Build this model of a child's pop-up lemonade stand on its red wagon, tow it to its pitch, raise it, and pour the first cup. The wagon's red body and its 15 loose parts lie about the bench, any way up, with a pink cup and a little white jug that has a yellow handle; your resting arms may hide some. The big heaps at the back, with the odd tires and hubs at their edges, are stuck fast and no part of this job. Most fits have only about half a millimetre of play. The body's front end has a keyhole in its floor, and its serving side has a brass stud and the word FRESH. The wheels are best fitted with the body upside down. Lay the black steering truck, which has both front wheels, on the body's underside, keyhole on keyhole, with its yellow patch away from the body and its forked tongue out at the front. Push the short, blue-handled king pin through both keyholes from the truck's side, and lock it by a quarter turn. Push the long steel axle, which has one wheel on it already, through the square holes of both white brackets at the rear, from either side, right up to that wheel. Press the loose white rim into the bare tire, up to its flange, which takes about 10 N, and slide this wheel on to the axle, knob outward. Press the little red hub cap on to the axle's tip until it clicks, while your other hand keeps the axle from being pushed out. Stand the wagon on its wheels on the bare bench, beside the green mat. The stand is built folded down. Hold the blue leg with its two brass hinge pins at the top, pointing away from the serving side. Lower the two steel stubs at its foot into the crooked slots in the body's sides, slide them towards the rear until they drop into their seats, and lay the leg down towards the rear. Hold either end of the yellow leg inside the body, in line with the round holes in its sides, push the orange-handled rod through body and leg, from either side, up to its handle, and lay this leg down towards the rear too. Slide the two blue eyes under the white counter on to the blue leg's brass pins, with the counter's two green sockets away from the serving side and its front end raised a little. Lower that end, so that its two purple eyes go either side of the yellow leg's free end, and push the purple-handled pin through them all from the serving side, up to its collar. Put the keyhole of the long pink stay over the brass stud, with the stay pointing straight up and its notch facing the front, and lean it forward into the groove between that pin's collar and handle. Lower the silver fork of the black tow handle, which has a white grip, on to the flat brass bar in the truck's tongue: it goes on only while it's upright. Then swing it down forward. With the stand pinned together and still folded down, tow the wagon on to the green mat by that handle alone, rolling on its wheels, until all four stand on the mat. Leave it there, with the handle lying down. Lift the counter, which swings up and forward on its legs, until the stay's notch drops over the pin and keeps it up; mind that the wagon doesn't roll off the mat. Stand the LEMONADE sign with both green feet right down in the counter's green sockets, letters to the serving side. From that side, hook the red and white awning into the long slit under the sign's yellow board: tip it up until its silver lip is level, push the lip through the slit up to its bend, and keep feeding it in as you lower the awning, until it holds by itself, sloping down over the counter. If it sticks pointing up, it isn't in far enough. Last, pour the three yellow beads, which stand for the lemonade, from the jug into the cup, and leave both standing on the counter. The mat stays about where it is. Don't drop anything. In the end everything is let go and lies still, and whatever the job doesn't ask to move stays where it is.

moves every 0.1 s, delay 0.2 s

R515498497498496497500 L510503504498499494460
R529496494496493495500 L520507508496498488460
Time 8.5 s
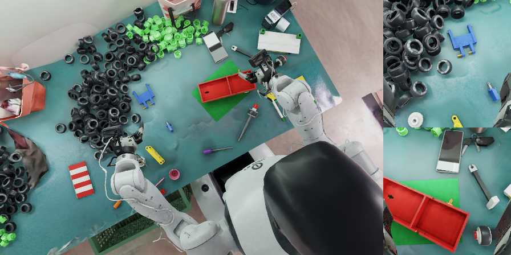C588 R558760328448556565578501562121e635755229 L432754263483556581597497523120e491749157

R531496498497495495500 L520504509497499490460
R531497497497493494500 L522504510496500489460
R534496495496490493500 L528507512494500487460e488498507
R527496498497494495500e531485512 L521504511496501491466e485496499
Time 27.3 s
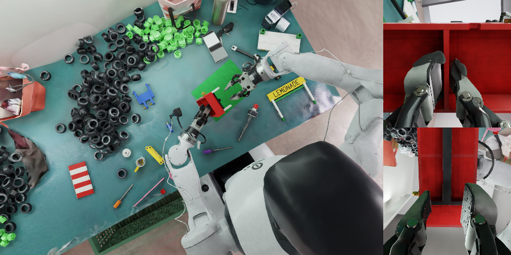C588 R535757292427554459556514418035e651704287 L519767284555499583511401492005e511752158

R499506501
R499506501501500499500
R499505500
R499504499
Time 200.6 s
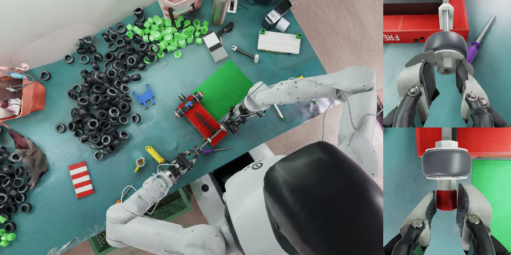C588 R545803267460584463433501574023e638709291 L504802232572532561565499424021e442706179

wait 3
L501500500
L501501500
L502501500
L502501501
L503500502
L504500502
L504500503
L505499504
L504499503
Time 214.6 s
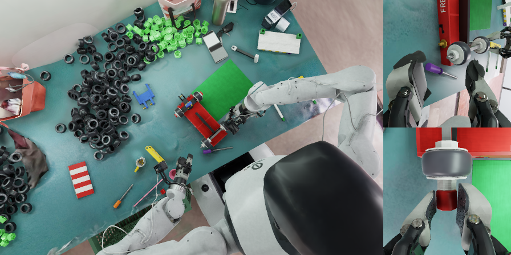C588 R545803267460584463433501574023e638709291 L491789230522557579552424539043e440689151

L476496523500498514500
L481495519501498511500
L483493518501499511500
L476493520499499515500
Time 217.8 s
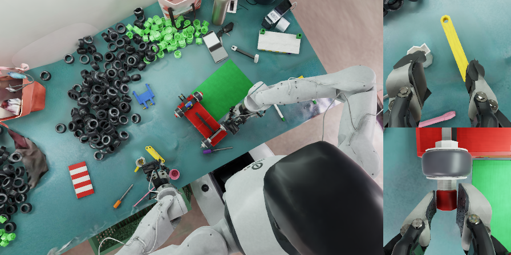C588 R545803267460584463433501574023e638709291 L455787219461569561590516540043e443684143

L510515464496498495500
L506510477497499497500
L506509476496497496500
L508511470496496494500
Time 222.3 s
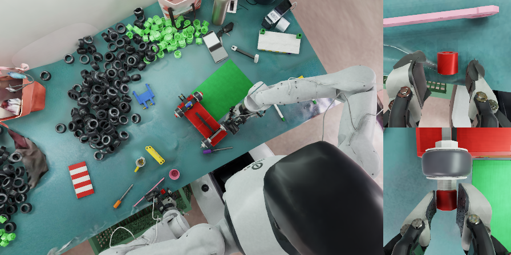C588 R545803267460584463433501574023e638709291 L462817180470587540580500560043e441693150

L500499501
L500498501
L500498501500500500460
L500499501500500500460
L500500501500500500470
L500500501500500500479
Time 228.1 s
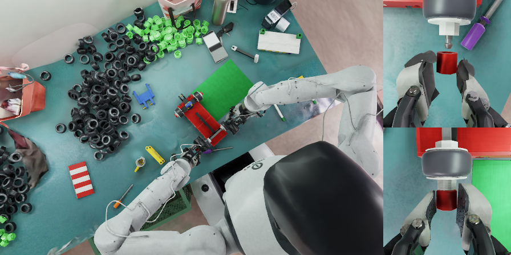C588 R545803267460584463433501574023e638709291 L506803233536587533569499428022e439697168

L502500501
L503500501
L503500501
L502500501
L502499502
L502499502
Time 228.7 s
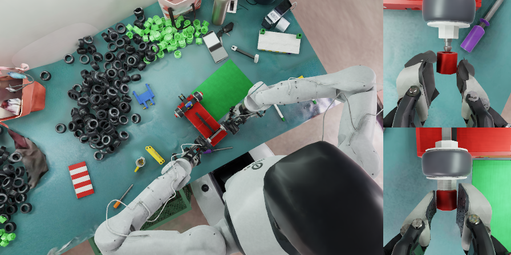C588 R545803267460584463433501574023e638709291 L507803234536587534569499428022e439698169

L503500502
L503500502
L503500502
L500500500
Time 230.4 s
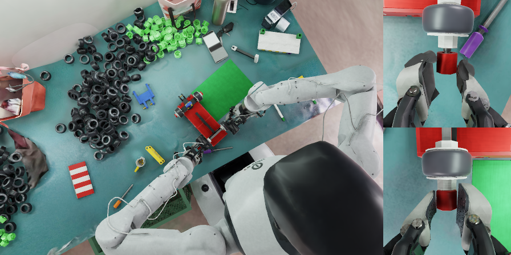C588 R545803267460584463433501574023e638709291 L508803235536587533570499428022e440699171

L503500502
L502500501
hold
hold
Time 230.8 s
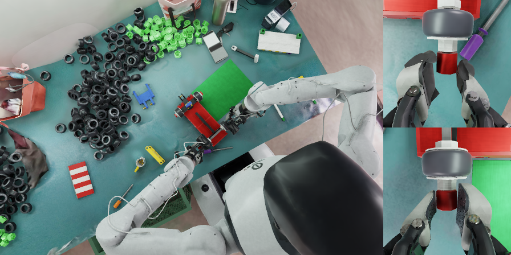C588 R545803267460584463433501574023e638709291 L509803236536587533570499428022e440699171

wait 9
R500498500 L502499501
R500496500 L502498501
R499497499 L502498502
R498497499 L503498503
R497497499 L503498503
R496497499 L503498504
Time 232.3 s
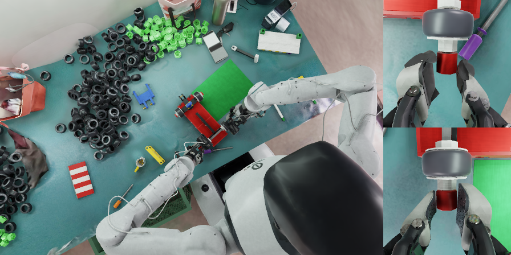C588 R545803267461584463433501574023e638709291 L509803236536587533570498428022e440699172

R496497499 L503498504
R495497498 L503498504
R495497498 L504498505
R494497497 L505498506
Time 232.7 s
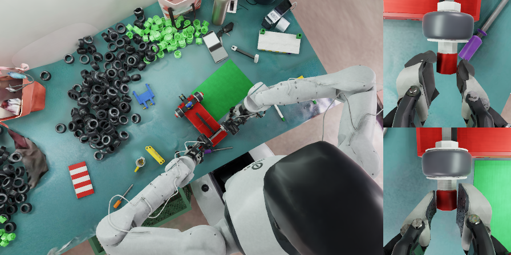C588 R545803267461584463433501574023e638709291 L509803236536588533570498428022e440699172

R494497497 L505498505
R494497497 L504497505
R494497497 L504497505
R494497497 L504497505
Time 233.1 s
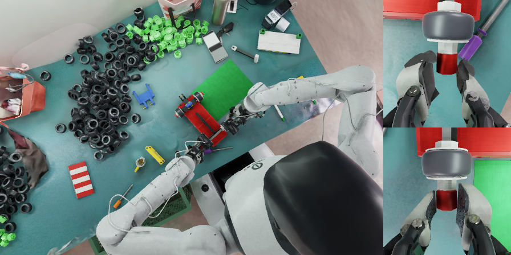C588 R545803267462585463433501574023e638709291 L510803236535588532570498428022e440700173

R494497497 L505497505
R494497497 L505497505
R494497497 L504497505
R494497497 L504497505
R494497497 L504497505
R494497497 L504497505
R494497497 L505497505
R494497497 L505497505
R496498498 L503498504
R497498499 L502499503501500500490
R498499499500500500490 L501500501
R500499500 L500500500500500500490
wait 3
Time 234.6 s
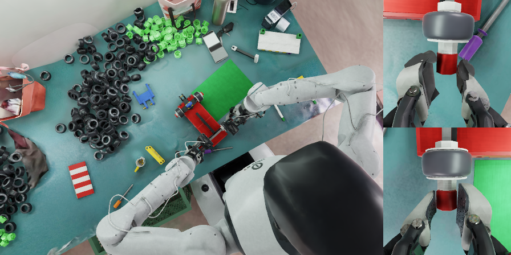C588 R545803267462585463433502574023e638709291 L509803236535588532570498428022e440699172

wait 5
L500500500
L499500500
L498500499
L498500499
hold
hold
hold
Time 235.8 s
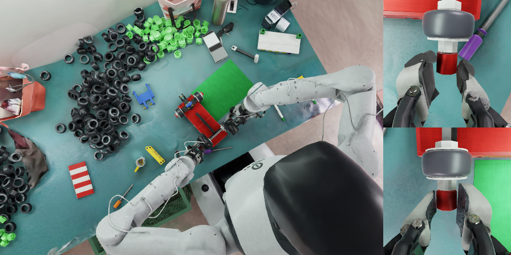C588 R545803267462585463433502574023e638709291 L509803236535588532570498428022e440699172

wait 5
L501500501
L503499503
L502499502
L502499502
L502499501
L501499501
hold
L501499501
L501499501
hold
hold
hold
R499500500500500500514 L501500501500500500514
R499500500500500500514 L501500501500500500512
R500500500500500500511 L501500501500500500510
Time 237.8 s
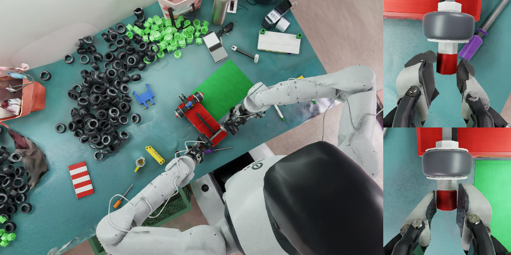C588 R545803267462585463433502574024e638709291 L509803236535588532570498428023e440699173

hold
hold
hold
hold
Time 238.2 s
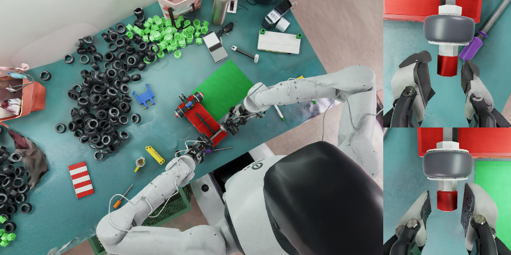C588 R545803266462585463433502574035e639707292 L510803236535588532570498428033e439698171

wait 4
R505483507500501499500 L493486494
R511466513499502499500 L487472489
R500460512499508495500 L476465493498499501517
R489463506498513490500 L467465498496498503517
R484472500498511491500 L464470506496497505511
R485483501499509493500 L467476508496496505500
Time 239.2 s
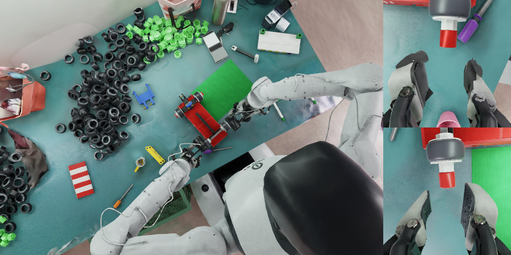C588 R547791270465586464440509580035e641703292 L503793232534590529570496429043e438692164

R489489499499508493500 L471480508497497504500
R489494500499509493500 L471481507496497504500
R489498500499510492500e484506503 L468481507495496505500
R490499500499509492500e485507502 L469481508496497505500
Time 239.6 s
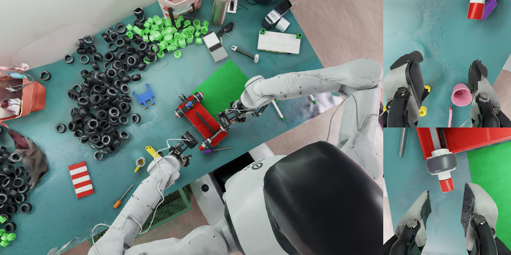C588 R542785270470589466455518587035e634700295 L490784234527593523574495433049e438686159

R490500497498509493500 L469481508496497505500
R490501498498510493500 L468481508495496506500
R491501498499510493500 L469482508496497506500e500499499
R491500498499510493500 L470481507496497505500e500500500
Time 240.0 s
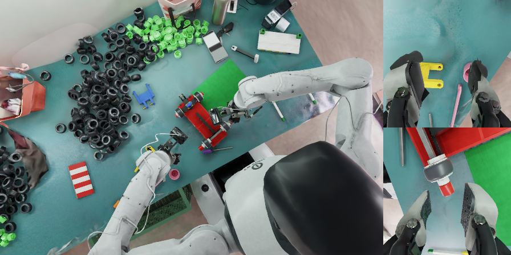C588 R538784270476592469471524593035e628702296 L478777235520597516577495437049e438683158

R490500497499510492500 L470481505495496505500
R490500498499509493500 L470482506496496505500
R490500498500509493500 L470481508497497505500
R490501499500511493500 L468481507496497505500
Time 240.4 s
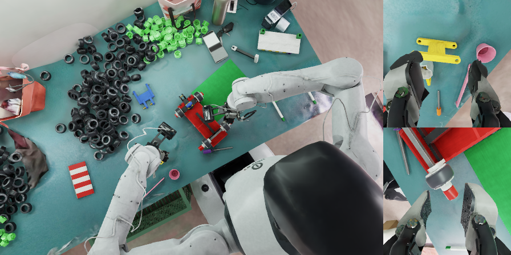C588 R534784270482594471490527596035e620703297 L464769237511599508581496442049e438682159

R490500498500510494500 L470482507496497505500
R491500498500510493500 L470481507497497505500
R490500498500510492500 L470480507497497505500
R490500498500510493500 L471481507497497505500
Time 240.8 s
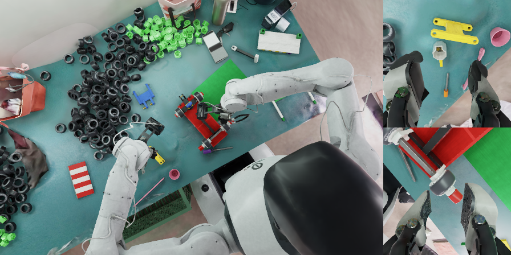C588 R531785270488596474509527596035e612703296 L452761239504600502584498445049e438680162

R488500498501512493500 L484490505498498503500
R487500498502515491500 L495497503
R486500497502515490500
R485500498502515490500
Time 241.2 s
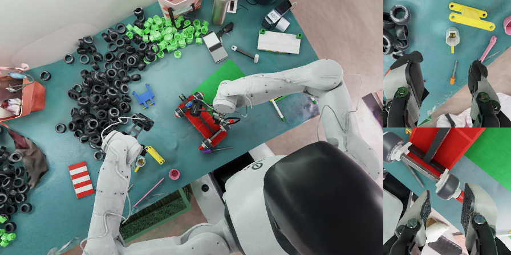C588 R526785270495597478531523592035e603703295 L444757241499600499585500448049e437679164

R485500499503516491500e470491494 Le500491500
R485499499503516491500e471488493 Le500490500
R485503501505515491500 L498499500
R484507500504515491500
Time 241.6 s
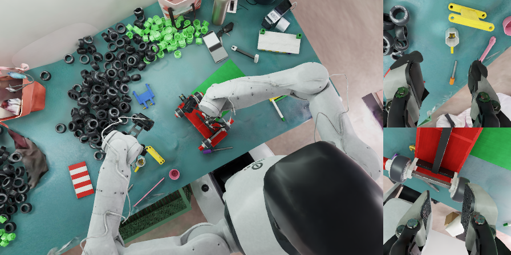C588 R521785269504598481555514582035e592702292 L444757241499600499585500448049e437677164

R491506498502509495500
R494508498501505497500
R494510498501505497500e485495493
R494510497501505497500e484494492 Le501491500
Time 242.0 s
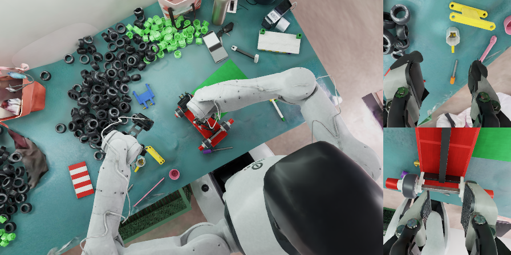C588 R516787270509598484568505573035e583701289 L444757241499600499585500448049e438676165

R495507503503503497500 Le501490501
R496506501502503498500
R496506499501503498500
R497507498501503498500
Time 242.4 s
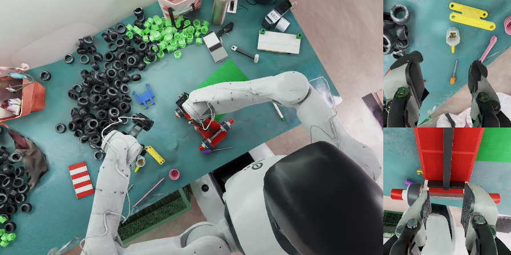C588 R514790269512598485572501569035e578701286 L444757241499600499585500448049e438675165

R497507498501503498500
R498506498e491495495
R500503498e494493498 Le501492500
R500500503 Le501493500
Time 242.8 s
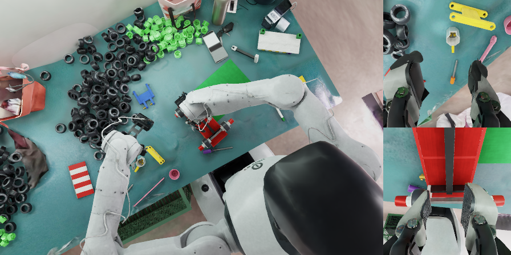C588 R512792268513598485575500566035e576701284 L444757241499600499585500448049e438674165

hold
hold
hold
hold
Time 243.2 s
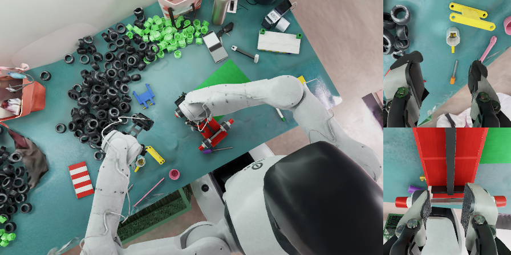C588 R512792269514598486575499566035e575700284 L444757241499600499585500448049e438673165

hold
hold
hold
R501514500499501500500
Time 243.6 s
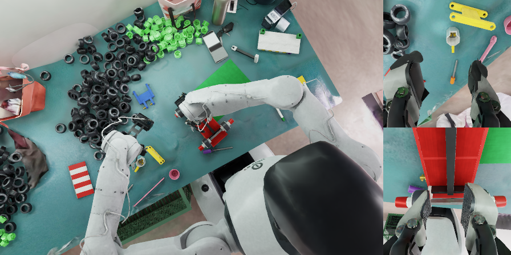C588 R512792269514598486575499566035e575700283 L444757241499600499585500448049e438673165

R502525501
R505528499
R503519499500500500500
R503515498
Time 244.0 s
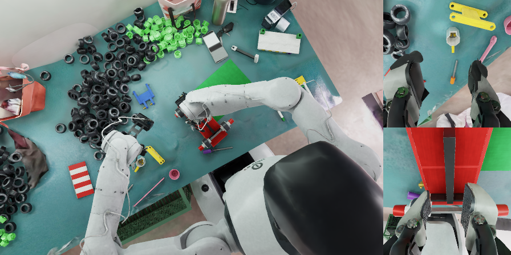C588 R513799269513598485575500566035e575704282 L444757241499600499585500448049e438673165

R503514497
R503513497
R502511497
R502509498
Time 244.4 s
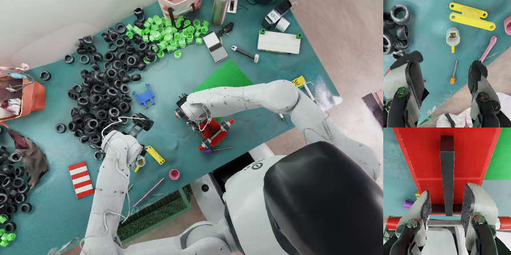C588 R513804269513598485575500566035e575707281 L444757241499600499585500448049e438673165

R502508498
R502507498
R502508498e498499499
R502508498e498499499
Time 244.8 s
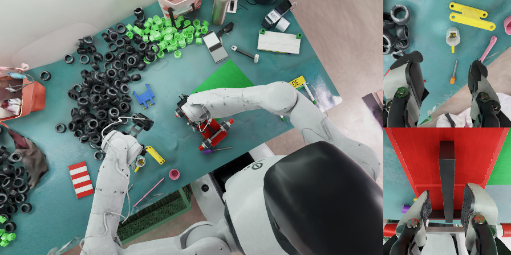C588 R514807268513598486575500566035e574709280 L444757241499600499585500448049e438673165

R501504501500500500465
R500501501500500500465
R501501500500500500479
R500500499500500500488
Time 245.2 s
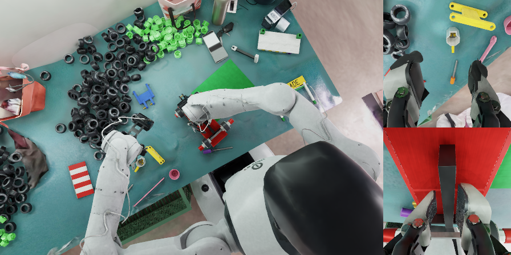C588 R514809268513598485575500566013e574709280 L444757241499600499585500448049e438673165

R500500499500500500488
R501501499500500500488
hold
hold
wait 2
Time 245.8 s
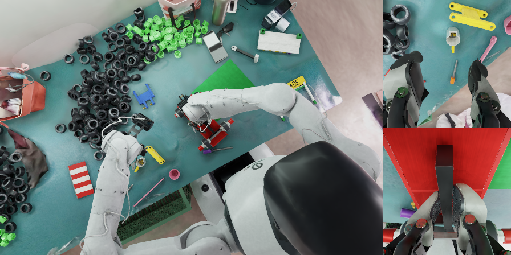C588 R514809268513598486575500566013e574708280 L444757241499600499585500448049e438673165

R499485499499500501490 L505498504502495496480
R498470499 L509495509504490493480
R495467502498500502490 L506495509503490495487
R488467504494499508490 L505496507503489494500
R485466504491499512490 L506496507503488492500
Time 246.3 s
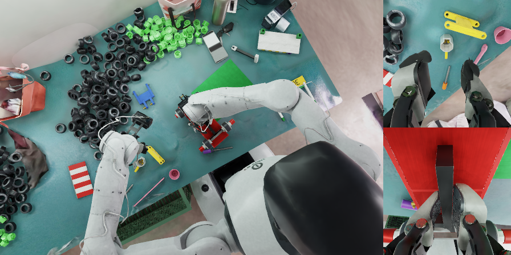C588 R514803267513598484575501566013e576705283 L447756243505600502590496456031e438673165

R486471505493499510490 L503498505502490494500
R488475505492499511490 L502498504502489494500
R488475502489498514490 L504498504503486491500
R487474504488499516490 L503498505503485490500
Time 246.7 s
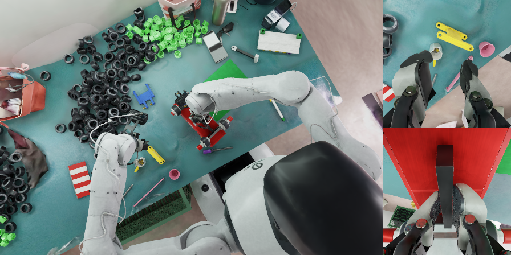C588 R509791268498596472571521567013e583701288 L450754246516598508595487472030e438673164

R487474504488499516490 L503498504502485489500
R488475502489499516490 L503498504501485489500
R488475502489499516490 L502498504501484489500
R487475502489499517490 L503498504500485488500
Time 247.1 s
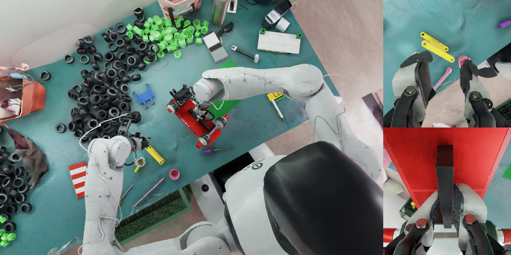C588 R505782270478588457562546563013e592702292 L452753248529594516596472493030e438674161

R487475502489499517490 L503498504500486488500
R488475502489500517490 L502498504499486488500
R488474503490500518490 L502499504499486487500
R488474504490501518490 L502499504498486487500
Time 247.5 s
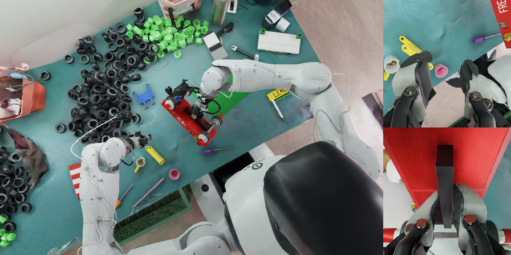C588 R500773270460573444546569556013e599706294 L454752250542588523588455513030e438676160

R487474504490501518490e511518496 L503499503497486487500
R487474503491501518490e509519495 L503498504498487487500
R487474503490501518490 L502499504497487487500
R488473503490502519490 L502499504496488487500
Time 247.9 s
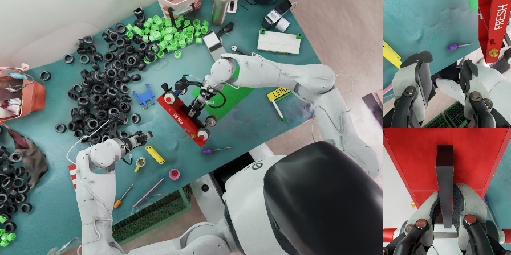C588 R496764272444553436527584546013e604711293 L456750252553579531573439531030e438677159

R488473504491502519490 L503499504496488486500
R487472504491502518490 L504499503496489486500
R486471504492503518490 L503500503495489486500
R484466504492503518490 L503500503495491486500
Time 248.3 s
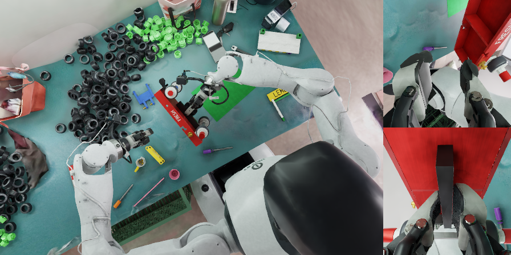C588 R491755273432529432505594535013e605717290 L458749254563569537552428546030e438678159

R483462505492503517490 L503500502495492487500
R486468504495502513490 L502501501496494491500
R493482502497501506490e496506496 L503501502496494490500
R497492501e499505497 L505499503495492486500
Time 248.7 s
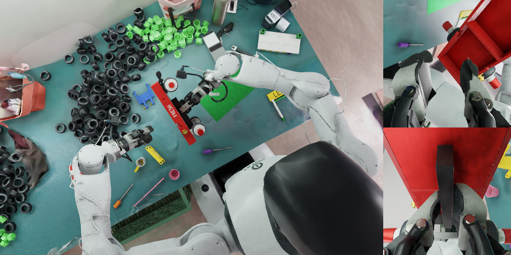C588 R486744274426508433486595527013e604720288 L459748256569559541532423556030e438680161

R498493501 L504500503493492484500
R498493501 L504500503493493484500
R498492500 L504500503493493484500
R498492500 L504500502493493484500
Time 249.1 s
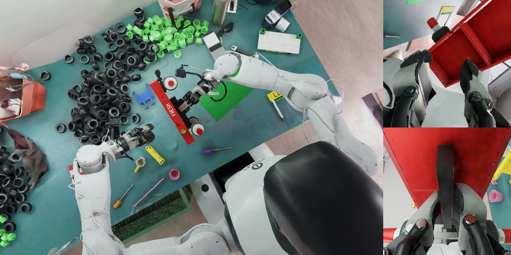C588 R485743275426507433486596526013e603722287 L461747258576546545508424564030e438682163

R499494500 L504501503492494484500
R499496501 L504501503492495484500
R499497501 L504500503492496484500e501513506
L504500503492496484500e501514506
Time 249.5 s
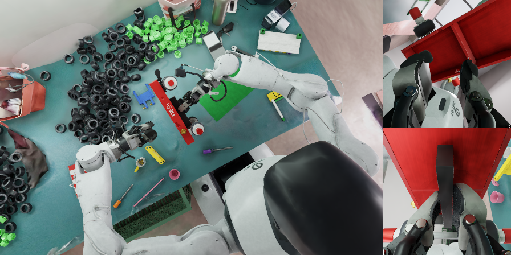C588 R485742274426506433484595526013e603722287 L463745260582531549483432572030e437685166

L505498505493496483500
L505499504492497483500
L506499505492497483500
L507499506492498484500
